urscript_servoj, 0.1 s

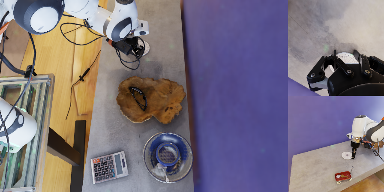R joints 35 43 5 -108 -13 154 5, 482 407 9, 4 1 -100, -70 71 -2, 61. Camera 492 -321 937, 3 45 -89, 100 -7 0
servoj([0.6043, 0.7528, 0.0864, -1.8851, -0.2202, 2.6848, 0.0855])
rq_move(78)

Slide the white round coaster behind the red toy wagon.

servoj([0.5831, 0.7998, 0.1193, -1.7983, -0.1937, 2.6443, 0.0572])
